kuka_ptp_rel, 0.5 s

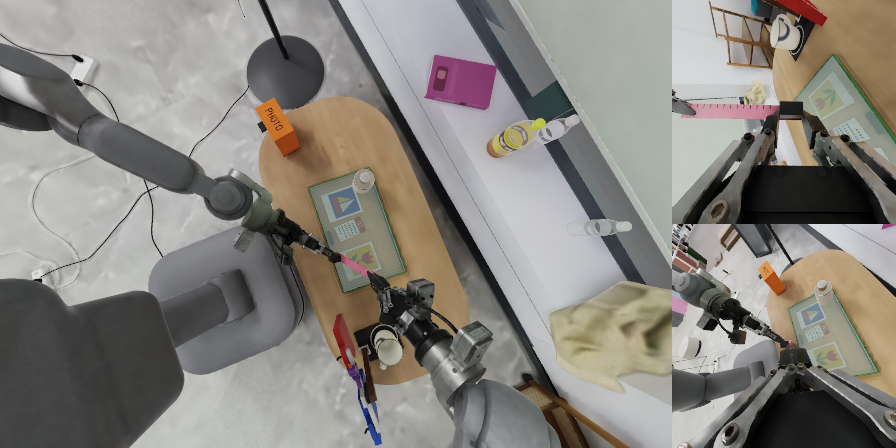R joints 24 46 -78 81 68 -30 -54, 452 -44 322, -21 65 -73, 89 -17 -41, 3. L joints 55 -41 23 -108 56 -5 10, 388 15 203, 52 -70 -50, -35 35 -87, 30. Camera 411 54 841, 2 6 -100, 93 -37 0

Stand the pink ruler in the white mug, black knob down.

R: PTP_REL {A1 0.00, A2 0.00, A3 0.00, A4 0.00, A5 -0.03, A6 0.00, A7 0.20}
R: GRIP(0.0)
L: PTP_REL {A1 -0.04, A2 0.02, A3 0.07, A4 -0.08, A5 0.27, A6 0.14, A7 0.14}
L: GRIP(46.0)
